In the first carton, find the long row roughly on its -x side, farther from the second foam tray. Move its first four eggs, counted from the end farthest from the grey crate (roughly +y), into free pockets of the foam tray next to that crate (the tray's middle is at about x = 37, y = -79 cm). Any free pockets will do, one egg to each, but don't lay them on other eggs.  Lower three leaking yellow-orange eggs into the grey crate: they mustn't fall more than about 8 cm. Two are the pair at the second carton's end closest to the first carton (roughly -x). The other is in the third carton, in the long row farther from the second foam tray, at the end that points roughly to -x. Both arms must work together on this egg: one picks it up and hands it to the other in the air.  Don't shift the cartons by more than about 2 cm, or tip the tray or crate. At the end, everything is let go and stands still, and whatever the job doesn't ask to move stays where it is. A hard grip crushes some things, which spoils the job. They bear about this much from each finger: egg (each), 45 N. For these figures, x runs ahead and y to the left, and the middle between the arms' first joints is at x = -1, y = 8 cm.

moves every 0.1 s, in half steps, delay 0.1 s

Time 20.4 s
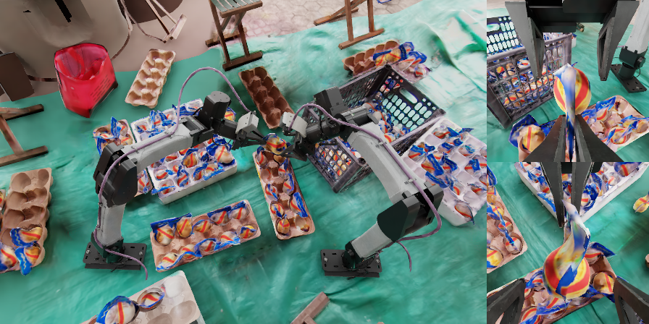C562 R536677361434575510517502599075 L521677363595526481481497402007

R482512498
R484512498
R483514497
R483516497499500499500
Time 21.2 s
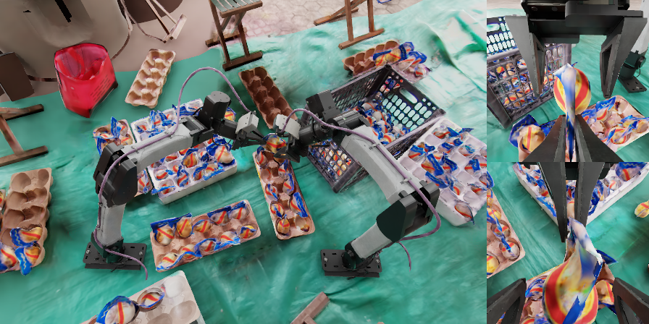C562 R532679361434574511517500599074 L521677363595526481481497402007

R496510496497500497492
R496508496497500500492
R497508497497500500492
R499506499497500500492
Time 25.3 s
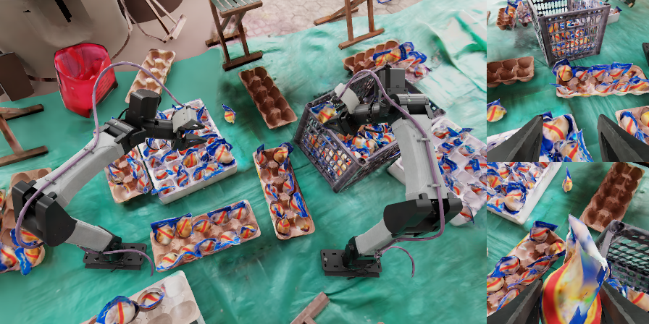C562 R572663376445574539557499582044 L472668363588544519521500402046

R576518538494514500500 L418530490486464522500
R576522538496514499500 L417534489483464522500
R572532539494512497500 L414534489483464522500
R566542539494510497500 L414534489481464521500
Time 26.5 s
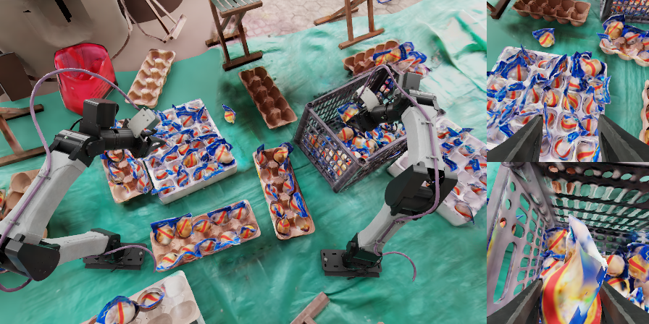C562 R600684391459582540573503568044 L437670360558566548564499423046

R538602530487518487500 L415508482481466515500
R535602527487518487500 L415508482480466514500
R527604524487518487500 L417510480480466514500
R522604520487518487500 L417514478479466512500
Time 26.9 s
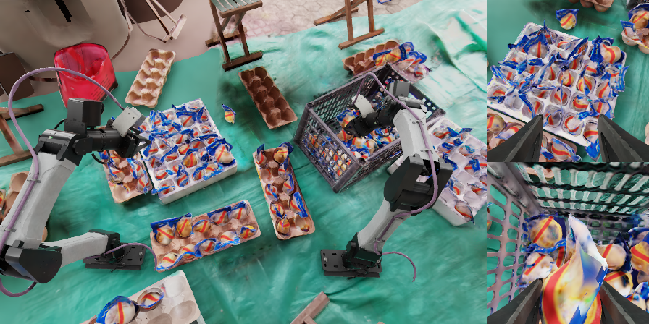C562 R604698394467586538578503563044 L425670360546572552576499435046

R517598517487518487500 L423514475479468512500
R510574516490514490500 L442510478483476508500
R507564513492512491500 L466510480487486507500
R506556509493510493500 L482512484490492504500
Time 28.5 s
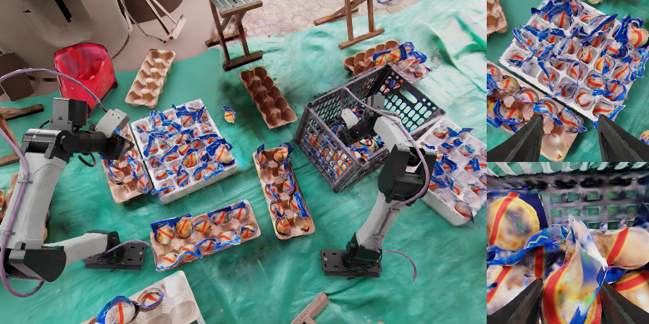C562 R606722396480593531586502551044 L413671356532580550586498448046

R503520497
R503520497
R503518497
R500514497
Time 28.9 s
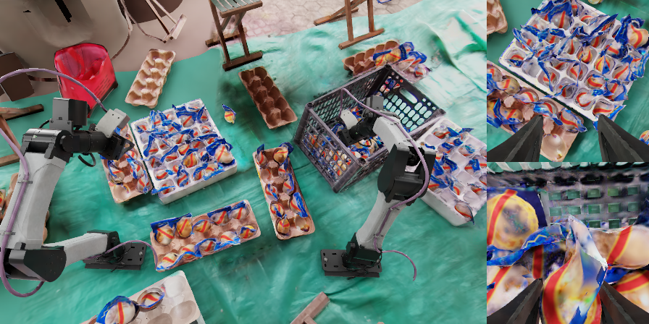C562 R606723396480593531586501551044 L413671356532580550586498448046

R500508497
hold
hold
hold
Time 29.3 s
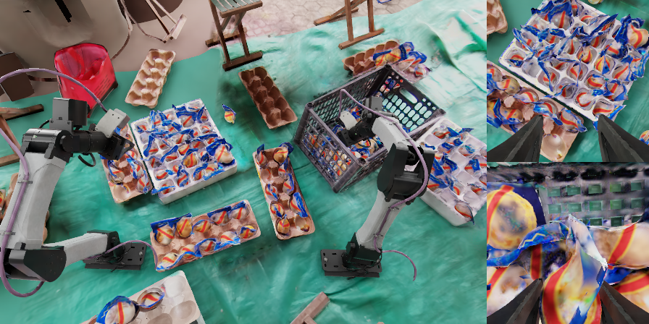C562 R606724396481594529586502551044 L413671356532580550586498448046

R499500499500500500520
R500500500500500500520
R500500500500500500513
hold
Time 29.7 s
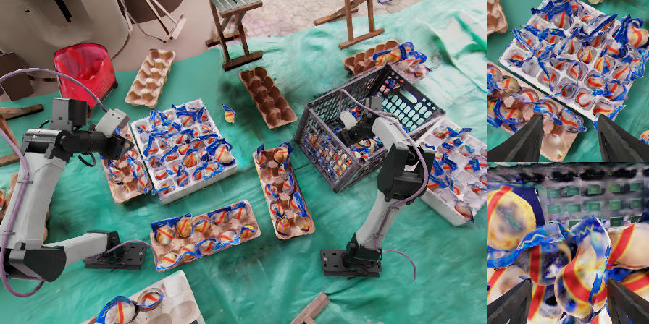C562 R606724396481594530586501551063 L413671356532580550586498448046

hold
hold
R504466499
R509432497503500500500
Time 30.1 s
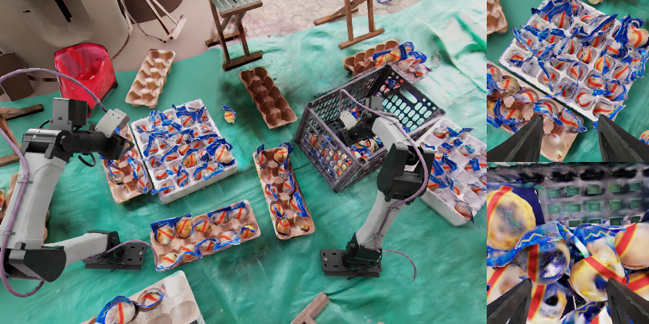C562 R606724396481594530586501551064 L413671356532580550586498448046

R523392503507500499495
R537364506511500497495
R531344492514502495492
R524338473514504495493
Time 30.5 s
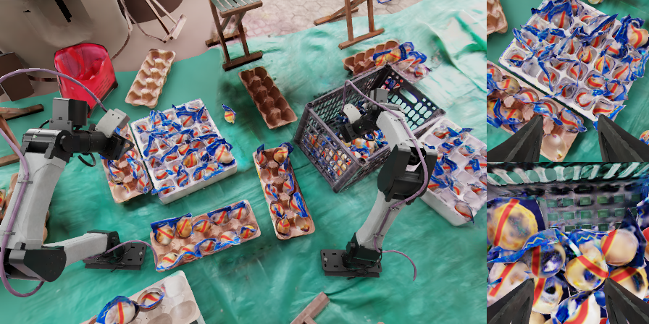C562 R607716398481593530586501551060 L413671356532580550586498448046

R499344450511506494494
R481348440511510494500
R467360432509514494500
R453366429507518496500
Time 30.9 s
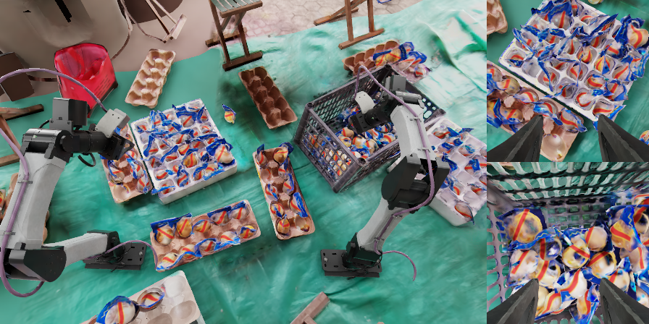C562 R608693394485592537588495547052 L413671356532580550586498448046

R442376426507520496500
R442384420506524494500
R446410416504526496500
R453434417503530494500
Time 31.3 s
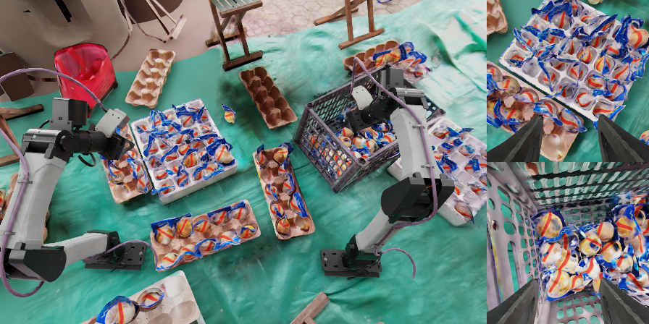C562 R598679385488591539590493543052 L413671356532580550586498448046

R463454422501530496500
R467478420499530496500
R466492422497530494500
R469496425499530496500
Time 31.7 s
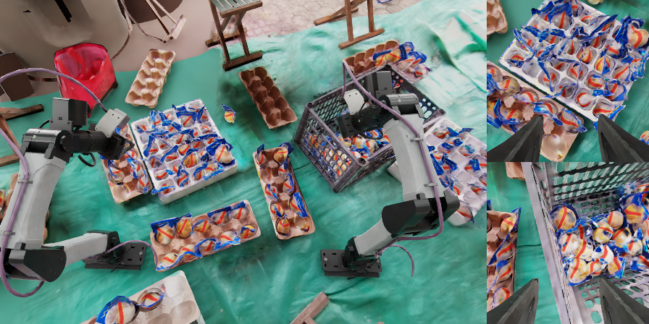C562 R586672373494591540594492534052 L413671356532580550586498448046

R468498427501530496500
R471500427501532496500
R474502430503532494500
R473506432501532496500
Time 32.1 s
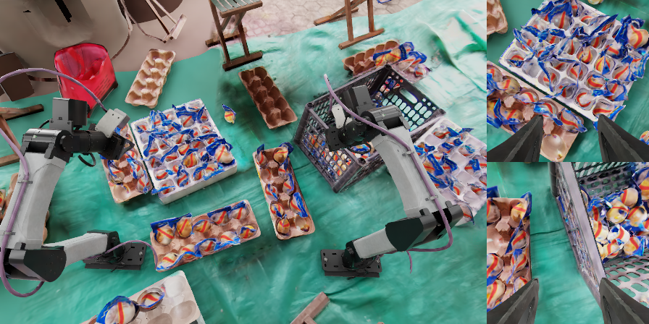C562 R577675361499593537596491525052 L413671356532580550586498448046

R475510432501534496500
R478512435501532496500
R478514435503532497500
R480516436503534497500
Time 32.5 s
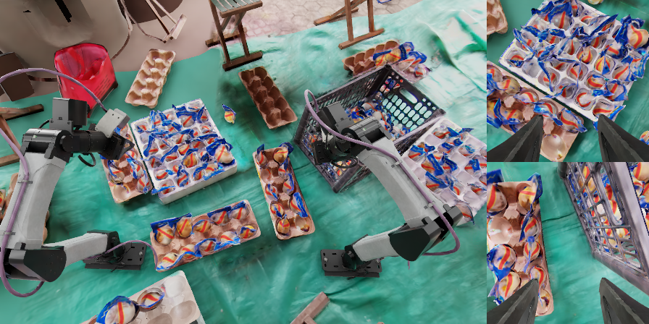C562 R568680351504594534598490516052 L413671356532580550586498448046

R481516438504532496500
R480518439503532497500
R481520438503532497500
R482520442503532497500
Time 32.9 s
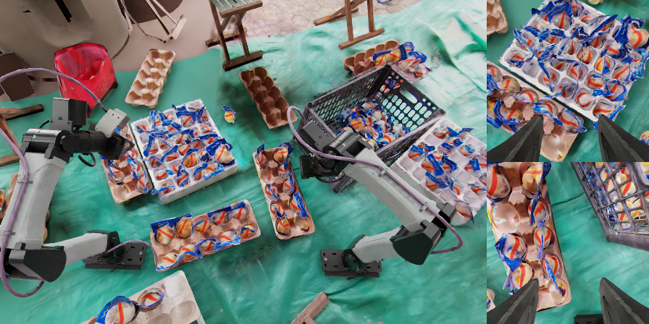C562 R560685340509595531599489507052 L413671356532580550586498448046

R482524442503532497500
R481528443501532496500
R481532446500530494500
R480536447500530494500
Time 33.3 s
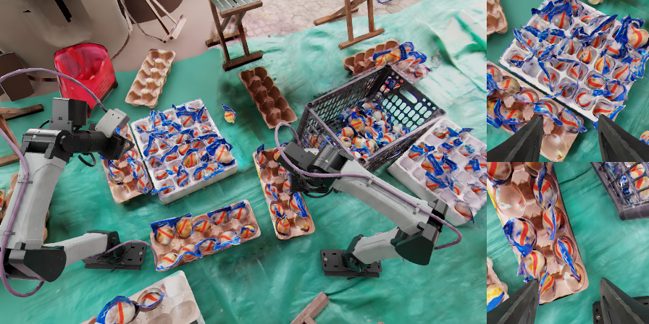C562 R554690331510595528599490498052 L413671356532580550586498448046

R478538446499530496500
R480536447499528496500
R475538446497528497500
R474540444497528497500
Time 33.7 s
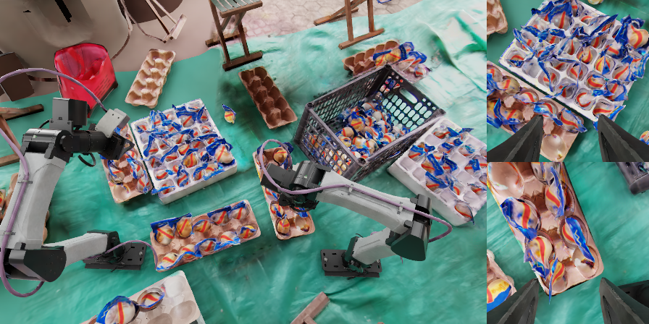C562 R548697321515596525599488489052 L413671356532580550586498448046

R474538447497526500500
R482526464499522501500
R486520472499520501500
R489516477500518500500
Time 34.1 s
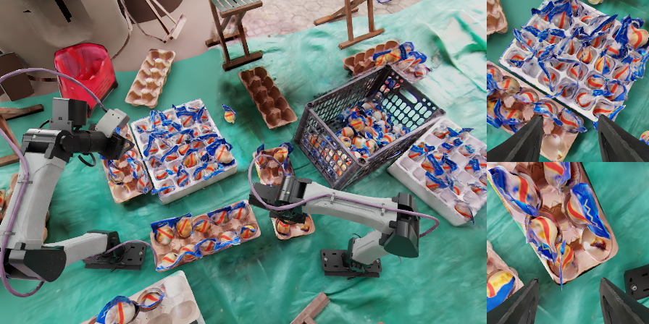C562 R542703312518596521597487480052 L413671356532580550586498448046

R489518474499514499500
R492516477499512499500
R496512482500510497500
R500510486500508497500
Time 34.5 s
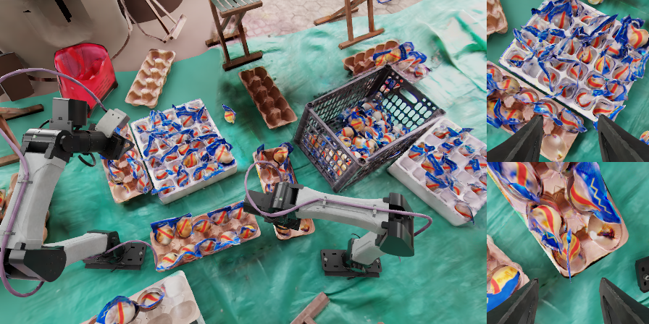C562 R539707308517597518596488473052 L413671356532580550586498448046

R502510487500508497500
R502508490500506497500
R500508489500506497500
R502506490499504496500
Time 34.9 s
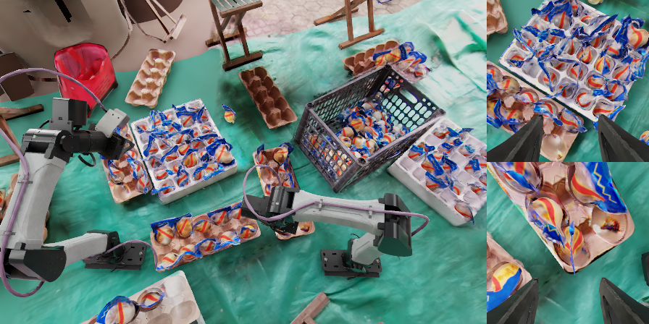C562 R537708306517597517595489470052 L413671356532580550586498448046

R506504494500504494500
R509500497
R510498499
R508496500
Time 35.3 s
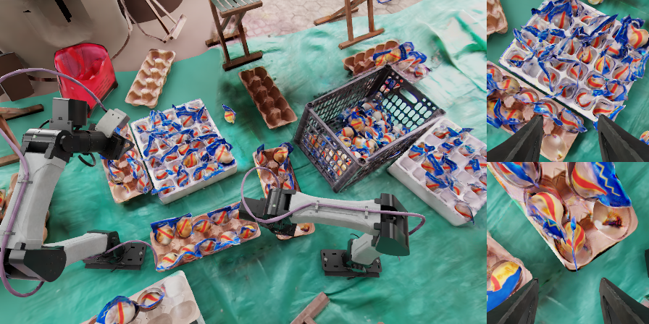C562 R536710305518597517594488469052 L413671356532580550586498448046

R510496502
R510496502
R510496502
R510496502
R510496502
R508496503
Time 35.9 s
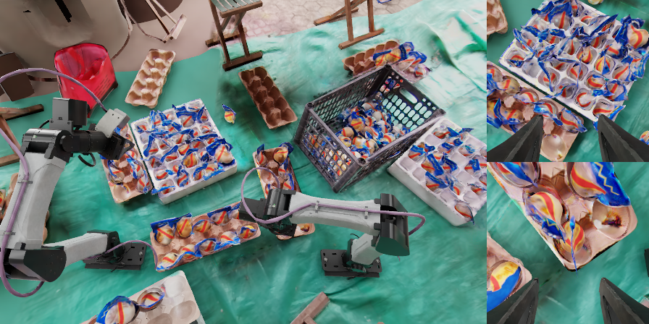C562 R536710305518597516594488468052 L413671356532580550586498448046

R506496503
R503496503
R501498504
R500498503
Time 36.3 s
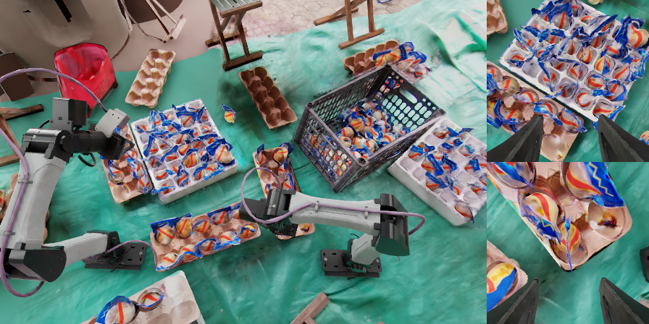C562 R538709304520597516594486469052 L413671356532580550586498448046

hold
hold
hold
R504518496503490506495
R510536493503482509495
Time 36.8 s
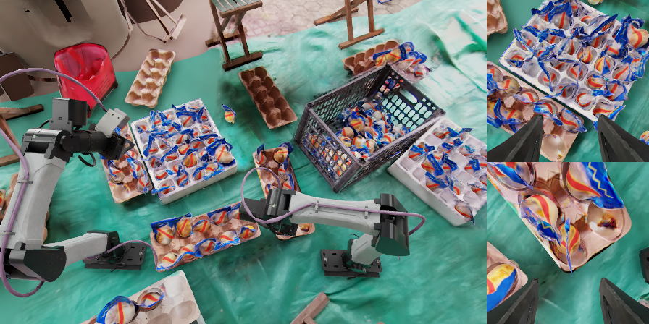C562 R538709305520596517594486469051 L413671356532580550586498448046

R513552493503480511489
R501546499501480516489
R489538506504484518489
R484530507503486517494
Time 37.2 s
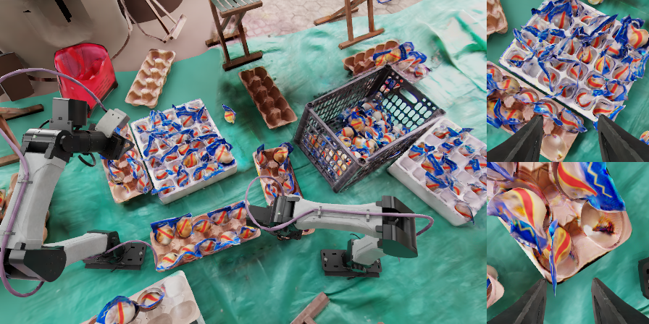C562 R543717303520596518596485475036 L413671356532580550586498448046

R484524510503490514500
R484520510503494514500
R487518510503496511500
R491518508501496510500
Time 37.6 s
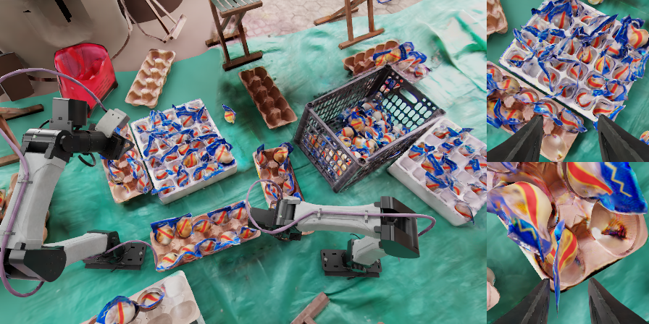C562 R542721304517597519597487479033 L413671356532580550586498448046

R493516510501496510500
R496518510501496507500
R494514508501498507500
R493508507501498507495
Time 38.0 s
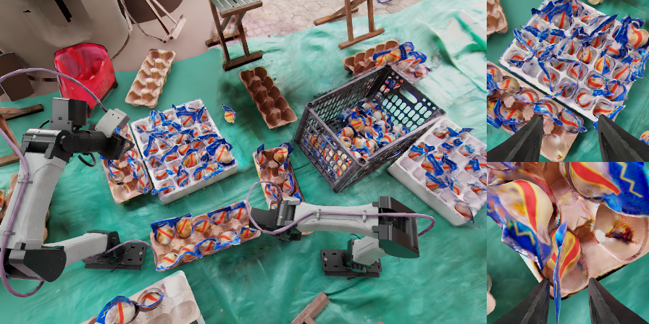C562 R542724304516597520597489480033 L413671356532580550586498448046

R494504506501498507495
R497504506500498506489
R497504506500498506489
R497504506500498506489
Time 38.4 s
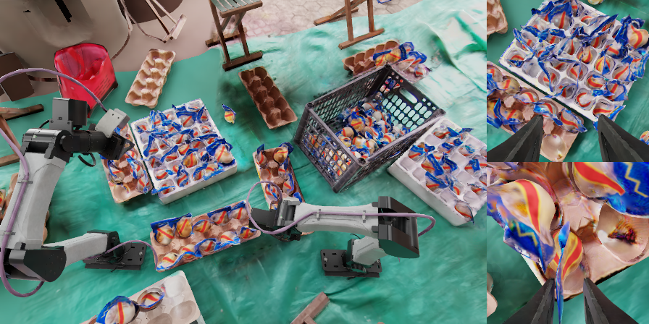C562 R542724304515597520597489480024 L413671356532580550586498448046

R496502504501498504490
R496498501501498504492
R496496501501500504495
hold
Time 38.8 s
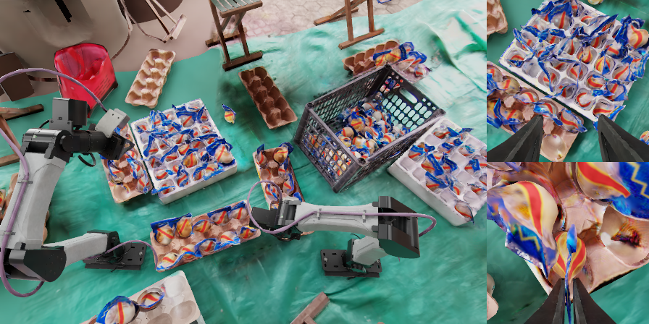C562 R542725305513597520598491481006 L413671356532580550586498448046

hold
hold
R501500499500500500506
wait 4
R503486497
R506472492
R512450486
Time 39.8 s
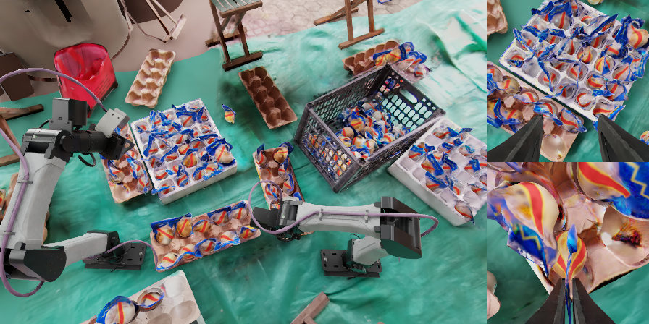C562 R542725305512597521598492481006 L413671356532580550586498448046

R514432480
R512414480
R514406480
R523396503503498494500
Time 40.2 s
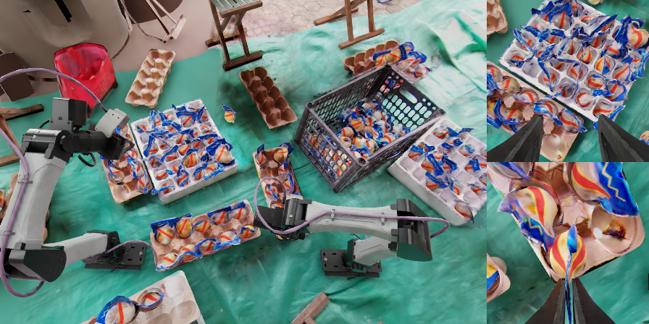C562 R542715304509597521598495481006 L413671356532580550586498448046

R534390523506494492500
R547394554514488492500
R558404580519480490500
R569414594521476490500
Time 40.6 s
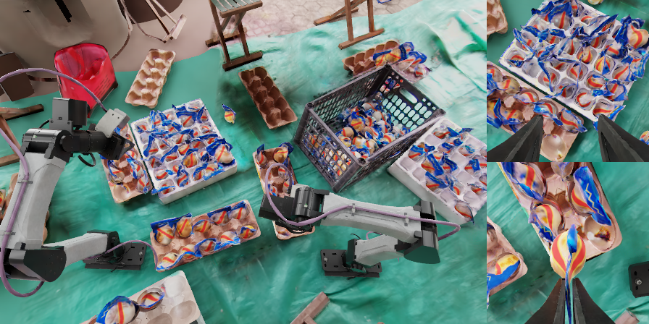C562 R544699308506597525598498483006 L413671356532580550586498448046

R567416597521474490500
R562414596523472492500
R557412593521472493500
R555412591520472495500
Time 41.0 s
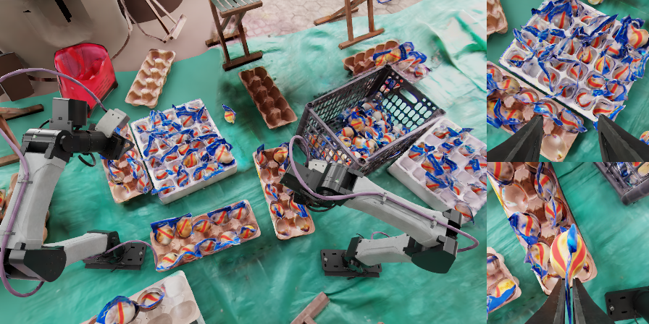C562 R556687323505593536599499488006 L413671356532580550586498448046

R555412591520472495500
R554410590518472496500
R550410588517472497500
R544410588517472500500
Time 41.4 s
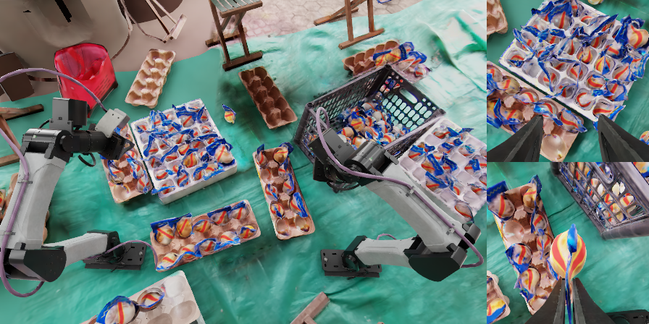C562 R568674338505589544600498494006 L413671356532580550586498448046

R538414588514470500500
R530434585511470500500
R524448582508470503500
R517458575507472504500
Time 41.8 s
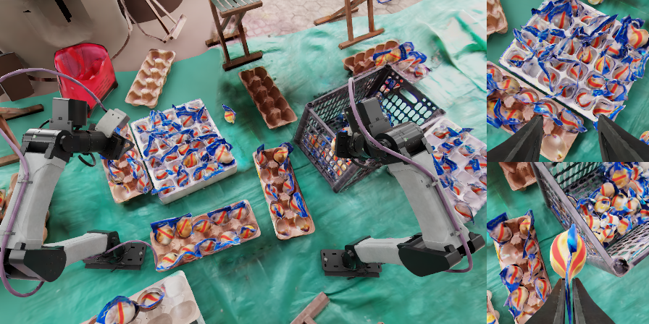C562 R579661350503586551600497499006 L413671356532580550586498448046

R519466579508472506500
R520474584510472507500
R523484587508472509500
R521494591508472509500
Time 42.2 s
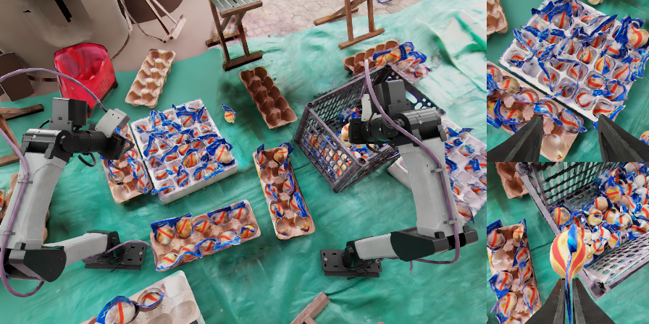C562 R588658360500586551600496506006 L413671356532580550586498448046

R521502594511472509500
R521510591511472509500
R521518591510472507500
R521526591510472507500
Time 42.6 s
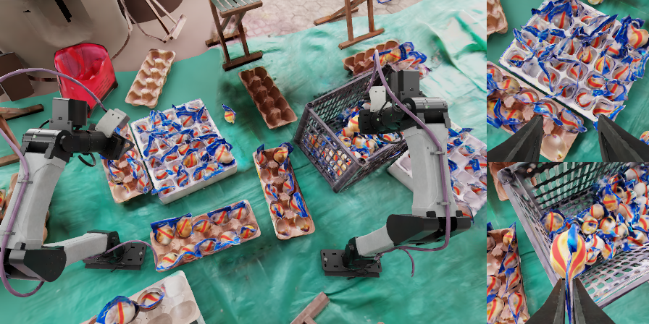C562 R596661369496588548599498512006 L413671356532580550586498448046

R520530589510472507500
R520536587510474507500
R520544584507476507500
R519550579507476507500
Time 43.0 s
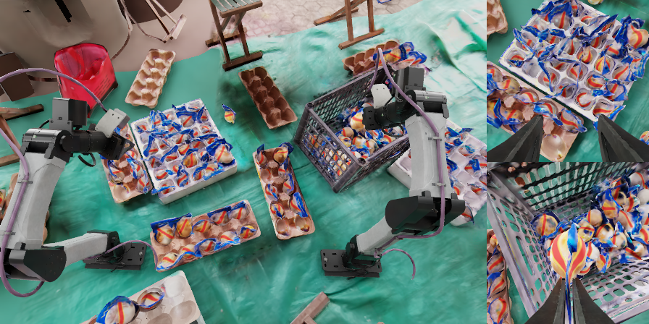C562 R603669378492589545598498520006 L413671356532580550586498448046

R519560577504478507500
R520564572504478507500
R519566571503478506500
R520572570503478506500
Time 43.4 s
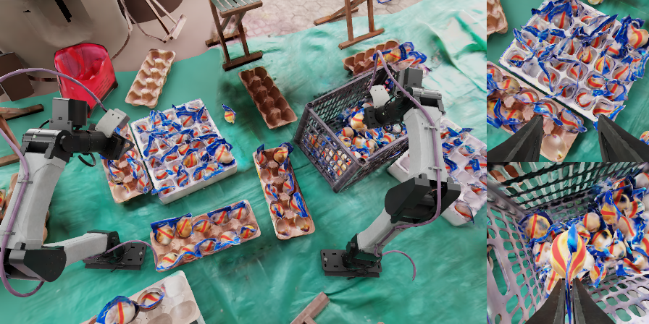C562 R609678385489590541596499526006 L413671356532580550586498448046

R520576567503480506500
R518576564503480506500
R519578562501482504500
R518578561501482504500
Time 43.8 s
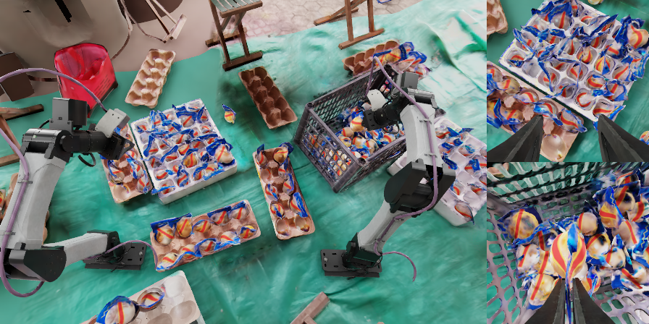C562 R614690391488592536595500532006 L413671356532580550586498448046

R516574557501482504500
R509552550504486507500
R506540547507488507500
R502532545507488507500
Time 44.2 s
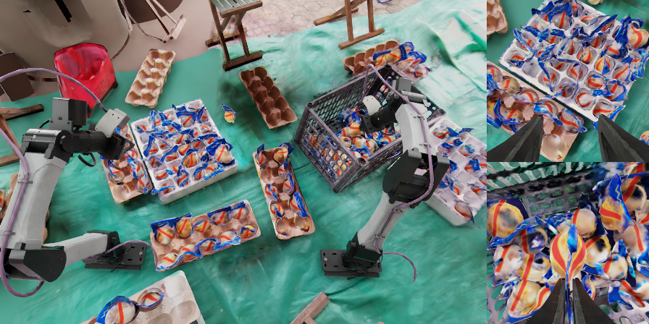C562 R618702395487594530593501537006 L413671356532580550586498448046

R504528547508488506500
R504528544507490507500
R502524540507492507500
R499520537508492509500
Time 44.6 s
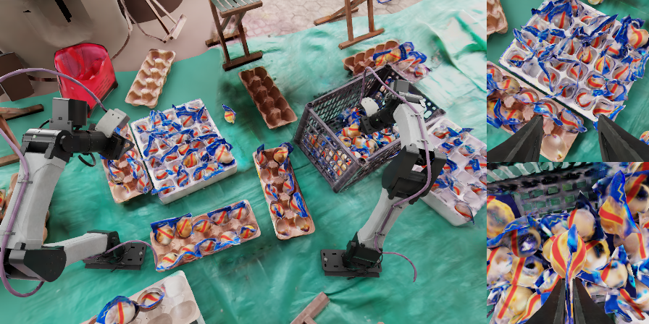C562 R619707397487595528592501540006 L413671356532580550586498448046

R499516537510492507500
R498516535510494507500
R498518535508494509500
R498520535507494507500
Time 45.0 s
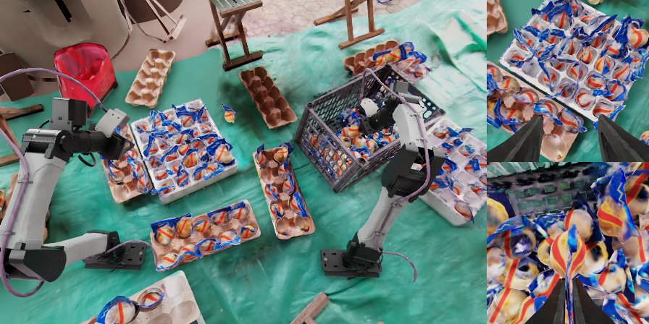C562 R621709398487595528591500541006 L413671356532580550586498448046

R495516532506494509500
R494510531508496509500
R494504528508496509500
R493502527508496509500
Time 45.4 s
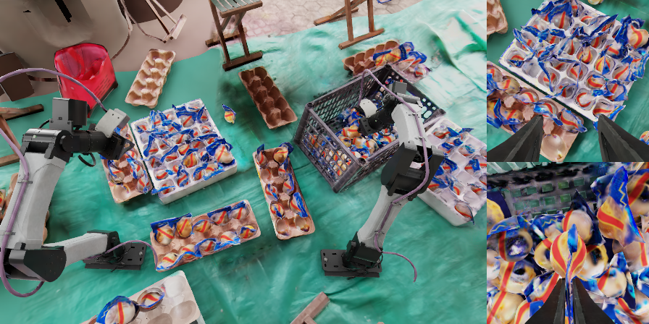C562 R621711399487595527591500542006 L413671356532580550586498448046

R493502527508496509500
R493502527508496509500
R494504523507496507500
R496502515506498506500
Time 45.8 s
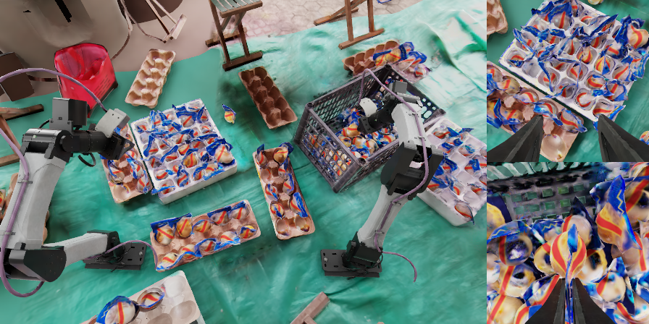C562 R621711401486595529590501543006 L413671356532580550586498448046

R497500508
R499498504
hold
hold
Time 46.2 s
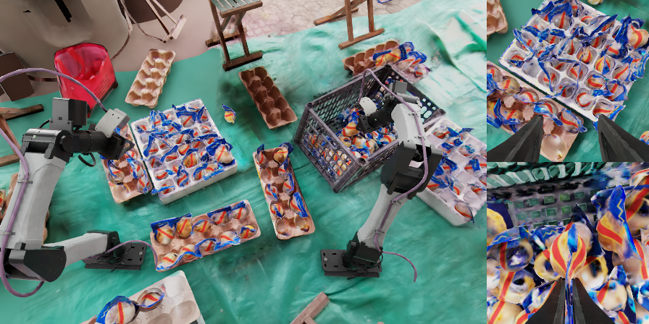C562 R620712402483594531590502544006 L413671356532580550586498448046

hold
hold
R500500497499500499519
R501500499499500499519
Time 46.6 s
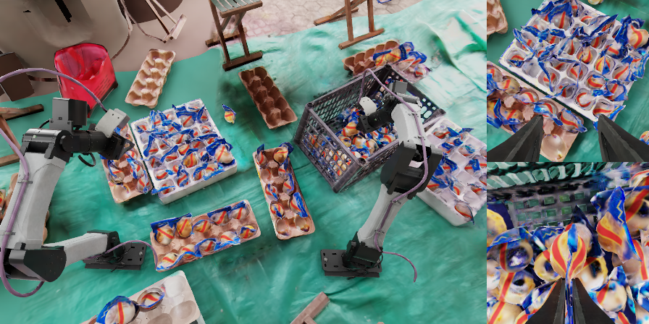C562 R620712403483593531590502544006 L413671356532580550586498448046

R500500497499500499512
hold
R499502496
R500502497
